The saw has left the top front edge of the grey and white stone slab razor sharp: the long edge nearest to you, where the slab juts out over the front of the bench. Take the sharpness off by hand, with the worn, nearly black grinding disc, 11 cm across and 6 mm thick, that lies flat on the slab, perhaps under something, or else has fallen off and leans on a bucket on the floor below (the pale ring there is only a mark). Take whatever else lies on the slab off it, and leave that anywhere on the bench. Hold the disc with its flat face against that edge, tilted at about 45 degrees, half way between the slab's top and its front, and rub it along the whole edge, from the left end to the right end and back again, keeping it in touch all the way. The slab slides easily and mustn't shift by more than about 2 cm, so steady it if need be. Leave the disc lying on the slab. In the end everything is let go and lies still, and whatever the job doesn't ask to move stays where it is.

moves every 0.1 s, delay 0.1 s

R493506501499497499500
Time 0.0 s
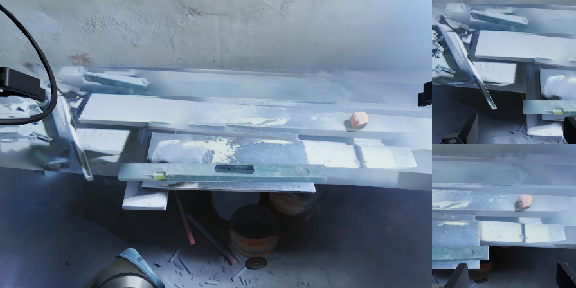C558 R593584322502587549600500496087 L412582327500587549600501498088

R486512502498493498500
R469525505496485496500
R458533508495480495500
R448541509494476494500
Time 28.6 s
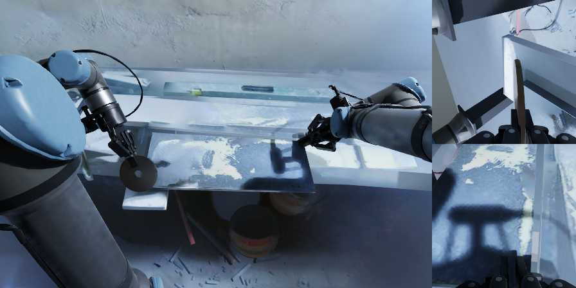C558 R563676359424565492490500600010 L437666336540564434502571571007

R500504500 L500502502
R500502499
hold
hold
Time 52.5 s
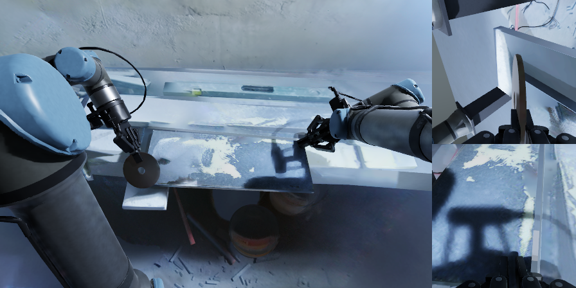C558 R562677359424564493490500600010 L440667339541564435502571570007

R501502499 L495500500
R501502499 L495500499
R501502499 L496500499
R501502499 L496500499
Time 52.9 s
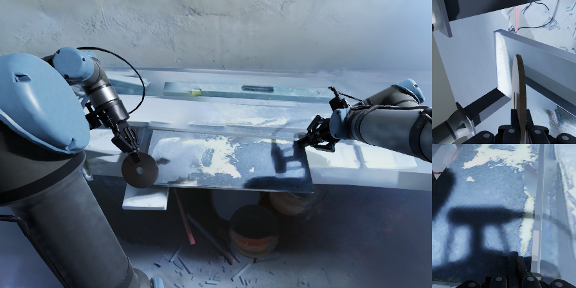C558 R562677359424564493490500600010 L438667339541564435502571571007

R501502499 L496500499
R501502499 L496500499
R501502499 L496500500
R501502499 L496500500
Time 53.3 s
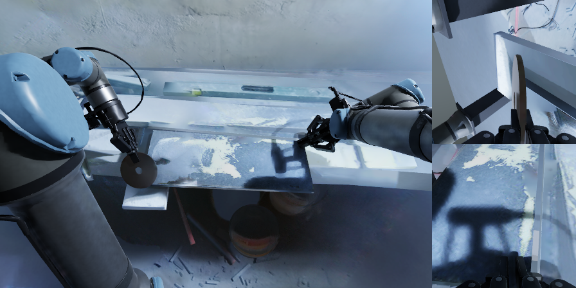C558 R562677359424564493490500600010 L438667339541564435502571571007

R501502499 L496500501
R501502499 L496500501
R501502499 L497500500
R501502499 L497500500
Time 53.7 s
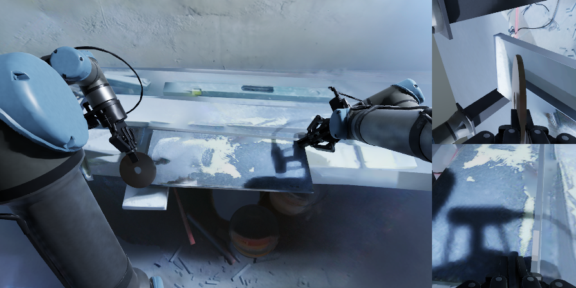C558 R562677359424564493490500600010 L437667340541564435502571570007

R501502499
R501502499
R501502499 L500500500
R501502499
R501502499
R501502499
R501502499
R501502499
R501502499
R501502499
R501502499
R501502499
R501502499
R501502499
R501502499 L500492498
R501502499 L500485495
R501502499 L514481500496493502493
R501502499 L528483507493486504493
R503498500 L548491518488478506493
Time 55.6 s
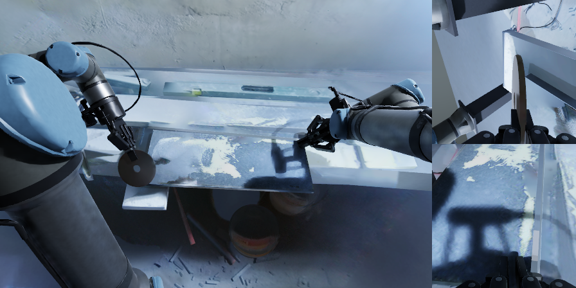C558 R562677359424564493490500600010 L441662340544562435495574568007

R506493500 L557498523486474507493
R510484500500501500507 L563503527485472508493
R512477502501502501507 L562502528485472509493
R512475502501504500527 L551505523488477507493
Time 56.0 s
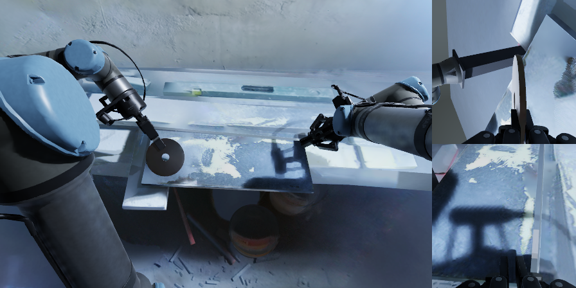C558 R565673359424564493491500600017 L463661350559556443468582547007

R510475503501505500520 L540507518490482505493
R509475502500505500539 L520512508495491502493
R510475501500505500526 L509514502497496501493
R510474501500505500539 L499513499500499501493
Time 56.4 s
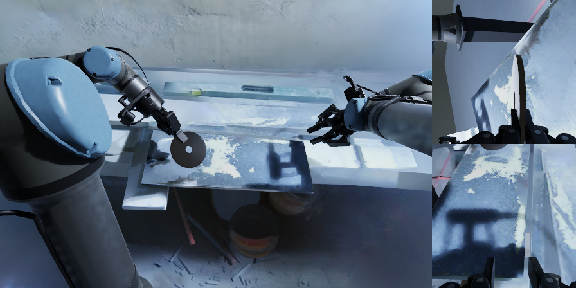C558 R569664360423564498497500600047 L472665355565555448458584534007

R510474502500506500528 L498510500501499502493
R508479501500505500530 L494508504504500505514
R506482502500504500522 L491508506506500508513
R503490501501502500511 L488509508508500510524
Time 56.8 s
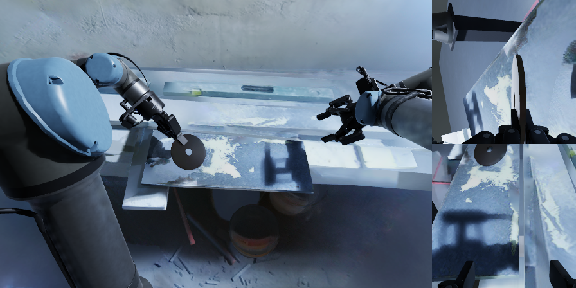C558 R572657360423564502503500600085 L471669356562561451453580538015

R502495501 L489510507508500511516
L490507507507500509515
L491504507504500506505
L490498507502500502505
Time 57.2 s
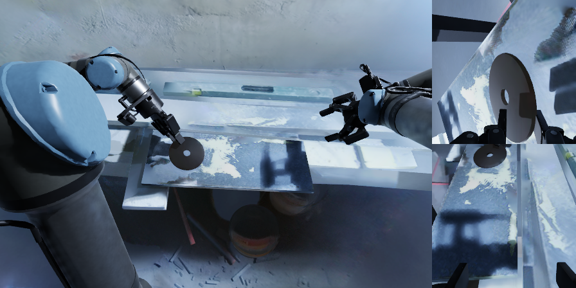C558 R572656360423564503504500600087 L467672359555571456444570544035

L488494509
L487484509500500500509
L488477508499500500509
L491468506500500500525
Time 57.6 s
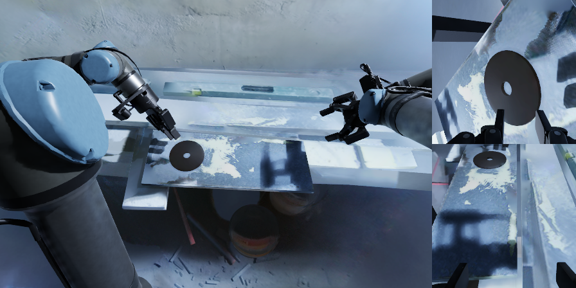C558 R572655360423564503504500600087 L463667362554572456444570545044

L493463505500500500517
L494460504500500500533
L494460504500500500522
L495467503500499500527
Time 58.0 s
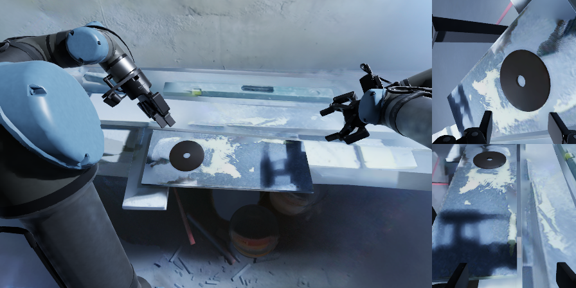C558 R572655360423564504504500600087 L460654364554572456444570545072

L496473502500499500516
L497486500500500500509
L499493500
hold
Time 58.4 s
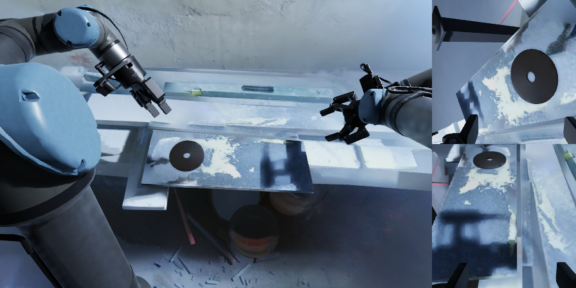C558 R572655360423564504504500600087 L459647365554572456444570545088

hold
hold
hold
hold
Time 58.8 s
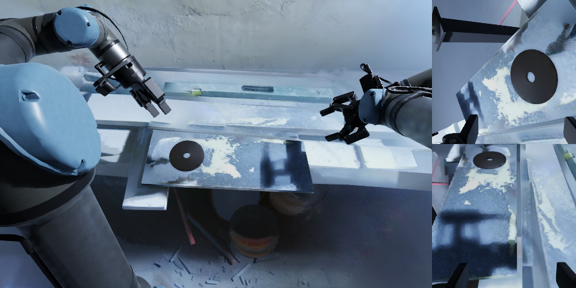C558 R572655360423564504504500600087 L459647365554572456444569545088

hold
hold
hold
hold
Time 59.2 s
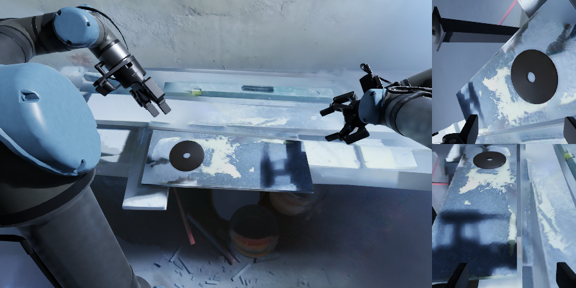C558 R572655360423564504504500600087 L459647365554572457444569545088

hold
hold
hold
hold
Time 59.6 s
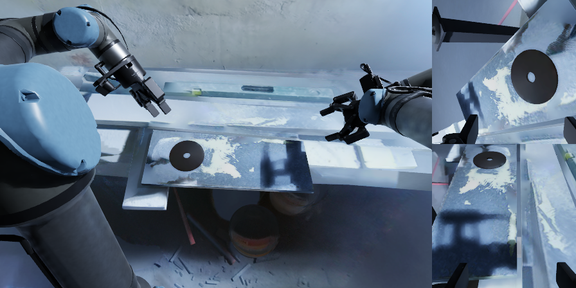C558 R572655360423564504504500600087 L459647365554572457444569545088

done
